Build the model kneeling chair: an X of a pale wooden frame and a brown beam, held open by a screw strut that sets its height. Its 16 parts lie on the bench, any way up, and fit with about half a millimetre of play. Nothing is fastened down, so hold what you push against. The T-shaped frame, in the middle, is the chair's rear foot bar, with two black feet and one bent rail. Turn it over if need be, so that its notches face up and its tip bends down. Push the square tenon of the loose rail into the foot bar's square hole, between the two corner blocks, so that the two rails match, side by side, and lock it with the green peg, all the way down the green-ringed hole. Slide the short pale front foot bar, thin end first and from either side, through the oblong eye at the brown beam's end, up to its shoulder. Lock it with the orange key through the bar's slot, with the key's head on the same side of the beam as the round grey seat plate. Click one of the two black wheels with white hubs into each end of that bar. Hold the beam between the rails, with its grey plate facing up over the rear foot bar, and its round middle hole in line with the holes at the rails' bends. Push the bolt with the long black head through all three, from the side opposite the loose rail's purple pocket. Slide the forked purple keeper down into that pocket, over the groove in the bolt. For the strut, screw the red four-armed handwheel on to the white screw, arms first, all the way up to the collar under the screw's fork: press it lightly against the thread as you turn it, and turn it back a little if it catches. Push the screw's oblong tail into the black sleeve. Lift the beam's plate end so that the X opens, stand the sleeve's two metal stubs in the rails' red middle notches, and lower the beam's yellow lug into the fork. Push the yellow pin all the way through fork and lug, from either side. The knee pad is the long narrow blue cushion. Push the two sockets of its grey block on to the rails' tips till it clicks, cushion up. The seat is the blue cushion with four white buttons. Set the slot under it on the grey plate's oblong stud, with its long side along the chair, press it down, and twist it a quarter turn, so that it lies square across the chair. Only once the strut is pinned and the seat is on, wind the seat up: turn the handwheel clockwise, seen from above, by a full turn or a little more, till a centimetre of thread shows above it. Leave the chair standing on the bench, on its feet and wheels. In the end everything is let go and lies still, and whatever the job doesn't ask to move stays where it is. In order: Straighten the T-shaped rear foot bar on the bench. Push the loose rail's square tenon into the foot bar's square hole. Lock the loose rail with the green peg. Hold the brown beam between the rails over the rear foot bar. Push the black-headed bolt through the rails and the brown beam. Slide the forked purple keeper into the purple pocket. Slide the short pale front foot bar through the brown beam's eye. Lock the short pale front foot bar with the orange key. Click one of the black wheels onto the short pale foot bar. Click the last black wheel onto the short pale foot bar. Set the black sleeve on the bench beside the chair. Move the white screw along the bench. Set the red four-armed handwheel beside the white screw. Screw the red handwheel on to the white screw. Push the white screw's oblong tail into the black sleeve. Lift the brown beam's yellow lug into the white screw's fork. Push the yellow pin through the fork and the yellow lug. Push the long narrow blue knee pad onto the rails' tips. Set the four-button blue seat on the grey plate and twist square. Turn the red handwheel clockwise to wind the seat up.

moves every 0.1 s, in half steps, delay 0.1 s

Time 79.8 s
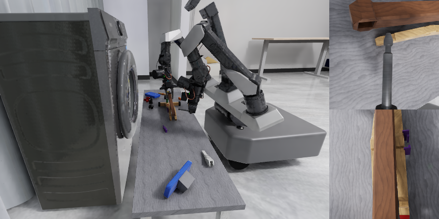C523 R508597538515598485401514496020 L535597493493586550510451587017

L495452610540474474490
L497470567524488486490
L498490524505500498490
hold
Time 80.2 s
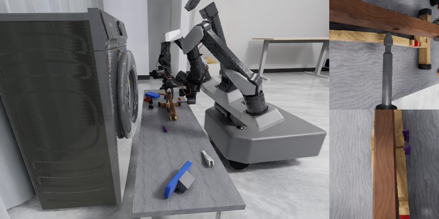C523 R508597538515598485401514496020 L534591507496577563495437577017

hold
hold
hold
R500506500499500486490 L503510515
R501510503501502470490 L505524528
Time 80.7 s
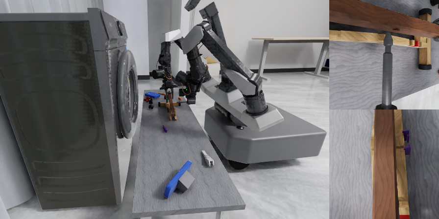C523 R509597537519597485402518495020 L534592508496578563495437577017

R493516505504504465490 L510532535
R494518503504504465490 L511532534500498500490
R493518501504502477490 L511532534
R492516502502500488490 L511532534501500498490
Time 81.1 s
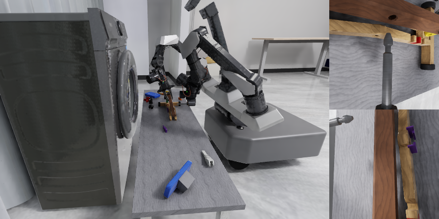C523 R507599538539591486408539498020 L536598514495578563494437577017

R497508501500500509490 L506534526
R497502501497498526490 L501532519
R502496501497496530490 L497532510
R504492498497496530490 L494530503
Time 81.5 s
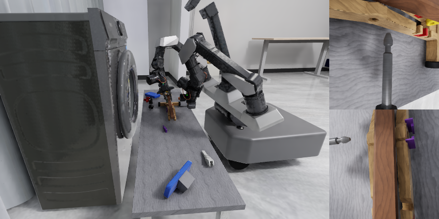C523 R506601538530595487405530497020 L536603518496577563494437577017

R505498498497498530490 L491528500
R504500498496498528490 L492526498
R504500500497498517490 L494518499
R504504500499498511490 L497508501
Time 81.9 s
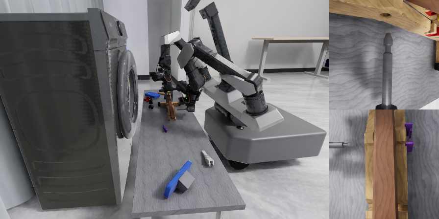C523 R507602538510598485401510494020 L536608518496578563493437577017

R503510499499498511490 L497500501
R505510498500498509490 L497500501
R504512500
R503514499
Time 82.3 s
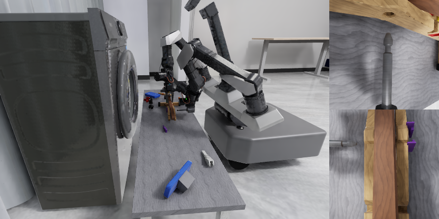C523 R507603537505599485400504494020 L536609518496578563493437577017

R502516501
R502514501
R502508501
hold
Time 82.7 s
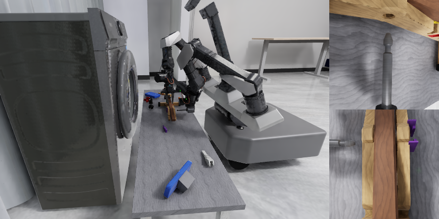C523 R507605537504599485400503494020 L535609518496577563493437577017

hold
hold
R500502504
R500502504
R500502504
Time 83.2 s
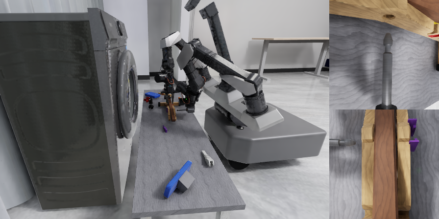C523 R507605537504599485400503494020 L535609518496577563493437577017

R500502504
hold
hold
hold
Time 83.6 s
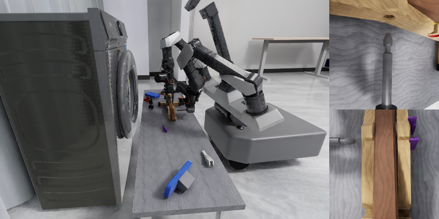C523 R507606538504599485400503494020 L535609518496577563493437577017

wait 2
L500500500500496504490
L501500498500492509490
L502500497499496506490
L500500500
L495498502
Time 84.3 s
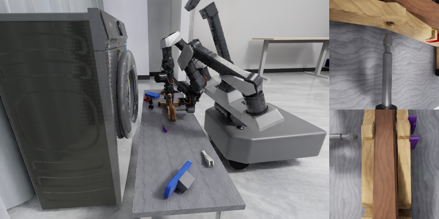C523 R507606538504599485400503494020 L534609518490577563494436577017

hold
hold
hold
L494498499
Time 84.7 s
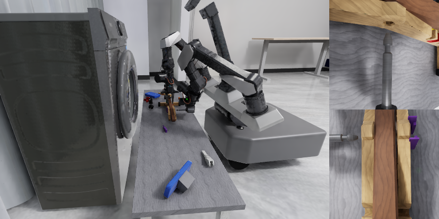C523 R507606538504599485400503494020 L534609518491577563494436577017

L491498500
L487500499
L487500499
L487500499
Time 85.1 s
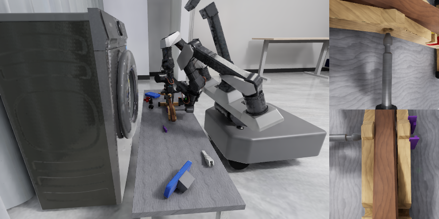C523 R507606538504599485400503494020 L532609518491577563494437577017

L487498499
L491498500
L493498501
hold
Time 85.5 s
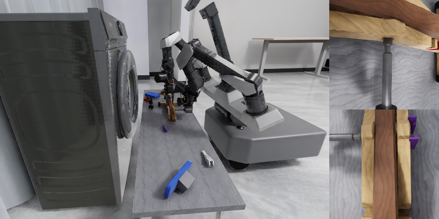C523 R507606538504599485400503494020 L531608518491577563494437577017

hold
hold
L491500500
L487500499
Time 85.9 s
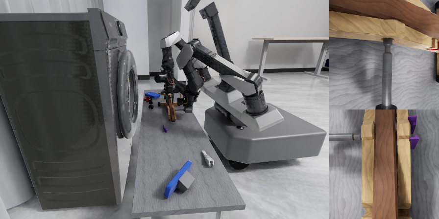C523 R507606538504599485400503494020 L531608518491577563494437577017

L485500498
L482498499
L482498499
L485498498503500499490
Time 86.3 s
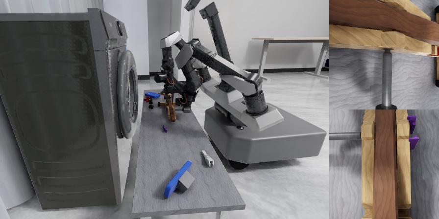C523 R507606538504599485400503494020 L528608518491577563494437577017

L491498500
L491498500
L496498500
L496498500
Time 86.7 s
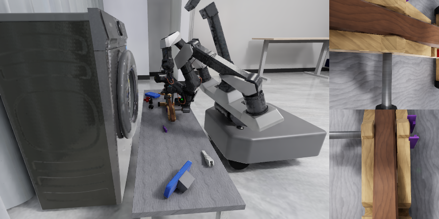C523 R507606538504599485400503494020 L527608518492577564494436576017

L496498500
L496498500
L496498500
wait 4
L492500502499498502490
L486502504500496504490
L486500501501504503490
L488498498503510499490
L487496499501506494490
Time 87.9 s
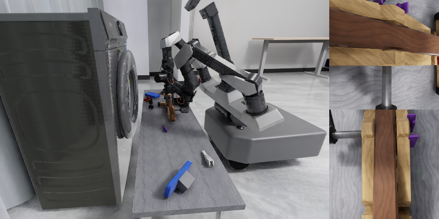C523 R507606538504599485400503494020 L525608517491577563495436577017

L487494502501502489490
L492494502502500492490
L491498504501494498490
L490500506500490500490
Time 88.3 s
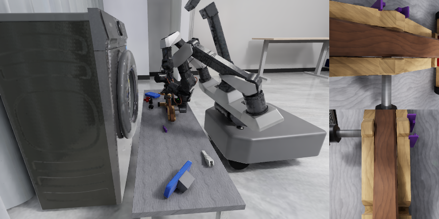C523 R506606538503599485400502494020 L523608517496577564493436577017

L493502505501494507490
L494504503500498512490
L493502501500504509490
L492500498501508503490
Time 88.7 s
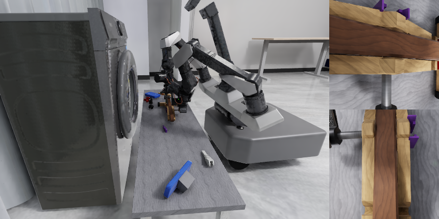C523 R507606537504599484400503494019 L522609517490577563495437577017

L499498502502504497490
L502496505503498495490
L504496505
L505498503
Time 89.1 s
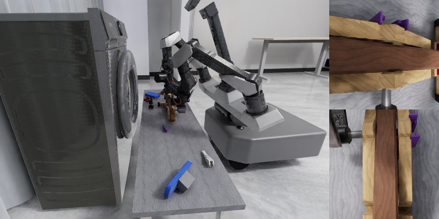C523 R507606537504599484400503494019 L521608517492577564494436577017

L505498503
L505498503
L505498503
L503498502
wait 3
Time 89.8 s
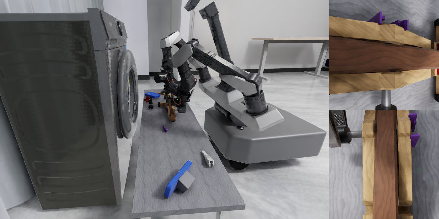C523 R507606537504599484400503494019 L521608517492577564494436576017

L495500502501500503490
L487502499
L481502496501504503490
L477500496501508503490
L476496498502504497490
L478494499500498491490
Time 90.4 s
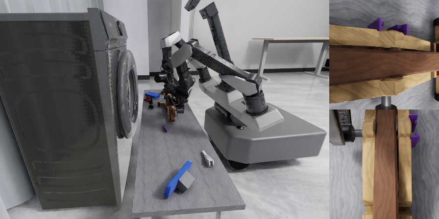C523 R506606538503599485400503494019 L520608517497576565496435576017

L480496498
L481498501499492502490
R504500498 L483502502500486504490
R504500498 L484504500500490509490
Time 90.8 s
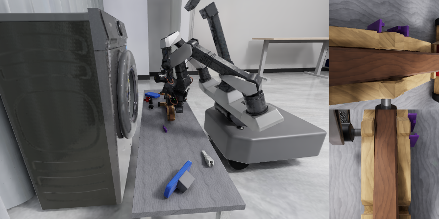C523 R506606538503599485400502495019 L519608517498576565493435576017

R504500498 L485506498499494513490
R504500498 L481502496499500511490
R504500498 L482500495499506506490
L483498497501502503490
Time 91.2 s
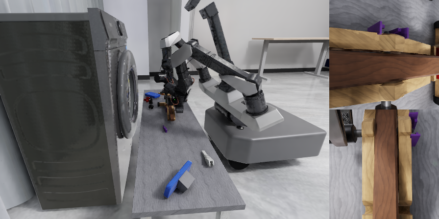C523 R506606538504599485400503494019 L518608517495576564495435576017

L492498502501494498490
R496500502 L495498502
L495498502
L495500502
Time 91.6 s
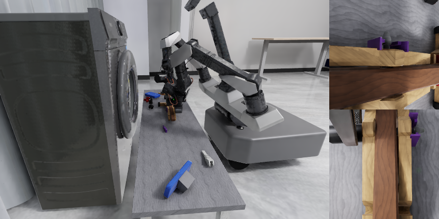C523 R507606537504599485400503494019 L517608517495576565494435576017

L495500502
L495500502
L495500502
L496500500
L496500500
hold
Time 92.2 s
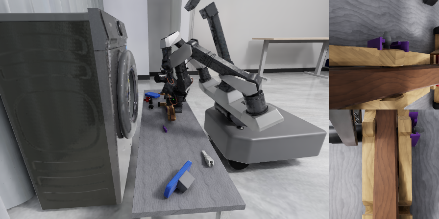C523 R507606538504599485400503494019 L517608517494576565494435576017

hold
L498500499500500500519
L498500499500500500519
L501500498498500499514
L509506496
L509508496
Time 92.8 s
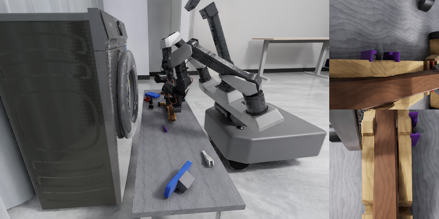C523 R507606538504599485400503494019 L515607517493576565495434575034

L506504497
L505504498
L504504498
hold
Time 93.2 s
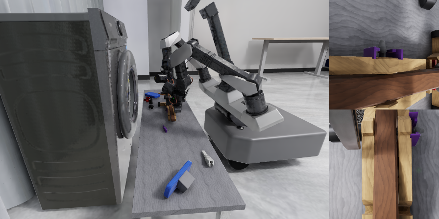C523 R507606538504599485400503494019 L515607517493576565494435576034

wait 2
L505480480
L507458460
L488448436499514513500
L468452422500528528500
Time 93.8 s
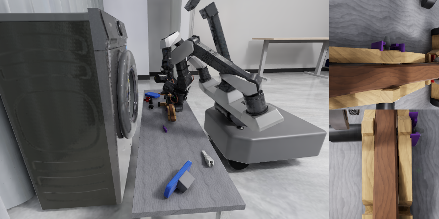C523 R507606538504599485400503494019 L517602511495576565501435576034

L457460402499536538493
L455464392497544546493
L456472388495544550500
L457478389496542551500
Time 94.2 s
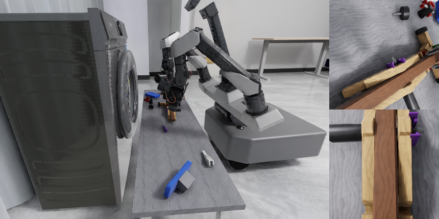C523 R507606538504599485400503494019 L509595491492575565547445569028

L462492389496542551500
L463502387495542550500
L470512387494540552500
L473518386494538556500
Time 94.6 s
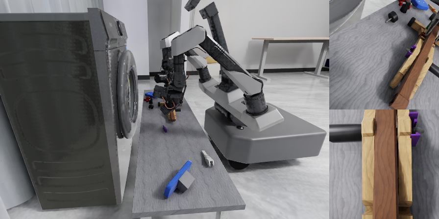C523 R507606538504599485400503494019 L504595472487573567581469549028

L485534404493528544500
L492546422494520535500
L496532459496510519500
L500514484
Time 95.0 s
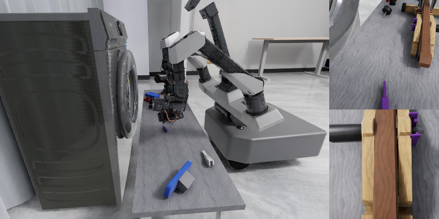C523 R507606538504599485400503494019 L501601455479571567595499531028

hold
hold
L497498501
L497498501
hold
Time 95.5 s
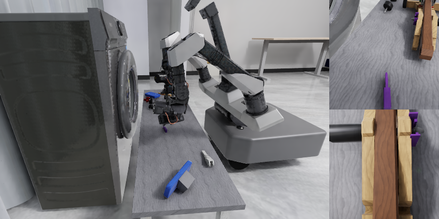C523 R507606538504599485400503494019 L501602454478571567595500531028

hold
hold
L498520512
L498538524501498498500
L505546528
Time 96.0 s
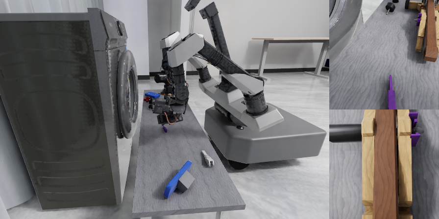C523 R507606538504599485400503494019 L499603455476570567595501532028

L509530517
L502524513
L497524514
L498526515
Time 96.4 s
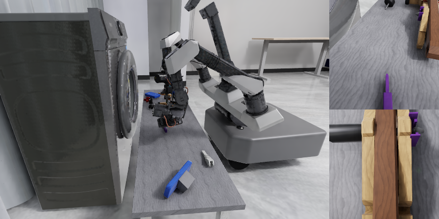C523 R507606538504599485400503494019 L499609459477570567595499532028

L498522512
L498514508
L498512508
L498514508
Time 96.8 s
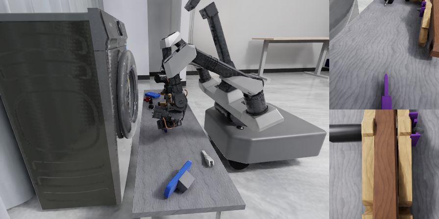C523 R507606538504599485400503494019 L499612461478570567595499532028

L497516510
L499516511
L499510506
L501506503
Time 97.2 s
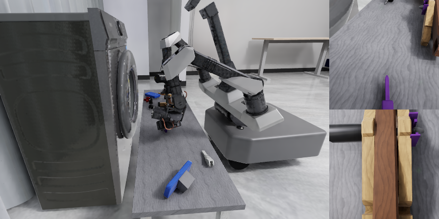C523 R507606538504599485400503494019 L498614463478570567595499532028

hold
hold
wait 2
L500502500500498500472
L500502500500498500472
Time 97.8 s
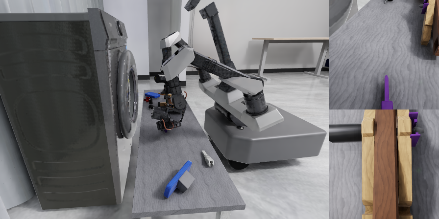C523 R507606538504599485400503494019 L498614463478571567595499532021

L503502499498500499487
L504502500498500499491
L503500499500500500491
L503500499500500500491
hold
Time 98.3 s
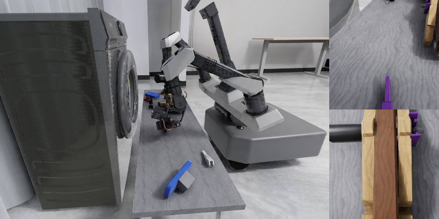C523 R507606538504599485400503494019 L497614463477571567594500533009

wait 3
R501500498500500500519
R501500498500500500519
R500500500500500500515
hold
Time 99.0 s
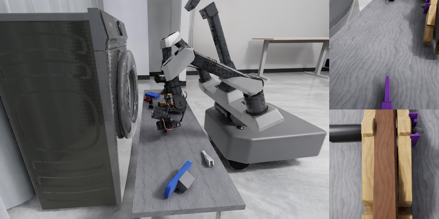C523 R507606538504599485400503494036 L497614463477571567594500533009

hold
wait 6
R498472503 L501472503500498496491
R498442508 L502442505502494492491
R496460482472504500519 L490426522510476478491
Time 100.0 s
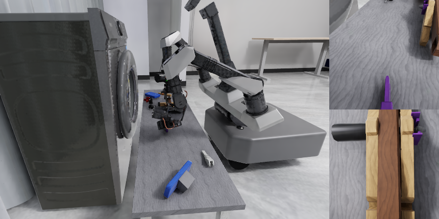C523 R508602539506599486400505493037 L499610463479571567594494535009

R496492454444506501519 L482430536515462465491
R503512463437504501509 L487448548517458457491
R507512472436502503500 L489460549518456453491
R505510491464502503500 L490464550516456452491
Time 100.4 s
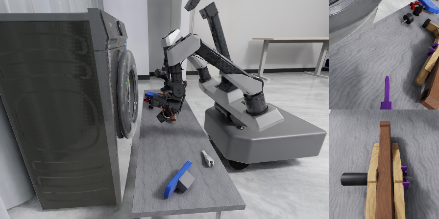C523 R507599527503581442400499494055 L498600471481570569569459560009

R506514510 L490466550516456452491
R503506506 L492466551516458452491
L495468550514458451491
L493470549514456451491
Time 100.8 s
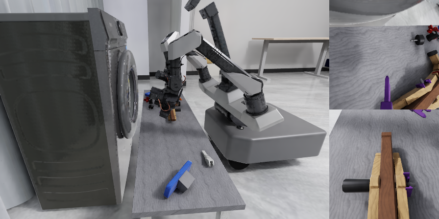C523 R508601529503580440400500495055 L498595480486569571522433571009

L492472551516456452491
L495476550514458451491
L496480551513458448491
L496482551515458449491
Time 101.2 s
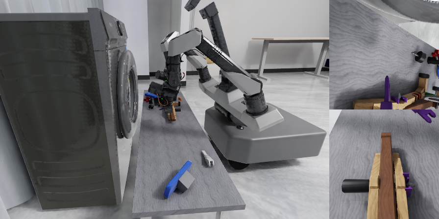C523 R508601528503580440400499495055 L498591490489567573469428561009

L496486551514458451491
L499492550513458448491
L498494552513458448491
L501498551512460447491
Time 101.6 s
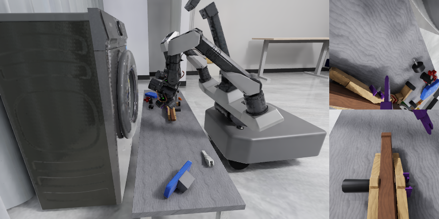C523 R508601529503580440400499495055 L499589499491564576424446536009

L503500552512460447491
L504500553510460446491
L504498553508462445491
L504504546509470457491
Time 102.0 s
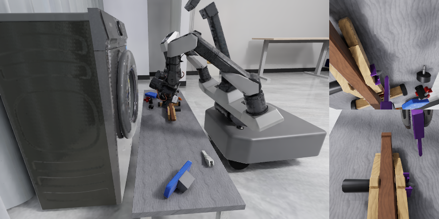C523 R508601529503580440400499495055 L501590509494562578401484505009

L503510539507476467491
L502510522503488483491
L497502510
L494496503
